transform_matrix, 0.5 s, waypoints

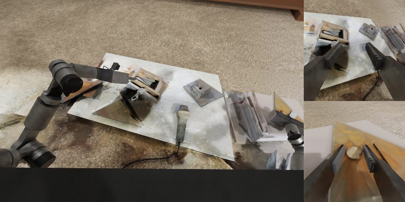R 591 -767 140, 68 -56 -48, -63 -78 1, 33. L 637 114 386, 54 -53 -66, -49 -83 27, 43. Base. Camera 148 -1 874, 59 1 -81, 1 -100 -1
right matrix: 0.376 -0.628 0.682 0.591 -0.291 -0.778 -0.556 -0.767 0.880 0.011 -0.475 0.140; gripper: 0.033
left matrix: 0.688 -0.490 0.535 0.637 -0.182 -0.830 -0.527 0.114 0.703 0.265 -0.660 0.386; gripper: 0.043
base: 0.000 0.000 0.000

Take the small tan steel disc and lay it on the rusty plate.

right matrix: 0.377 -0.620 0.688 0.594 -0.288 -0.785 -0.549 -0.766 0.880 0.008 -0.474 0.141; gripper: 0.042
left matrix: 0.688 -0.489 0.536 0.638 -0.181 -0.832 -0.525 0.114 0.703 0.264 -0.661 0.386; gripper: 0.044
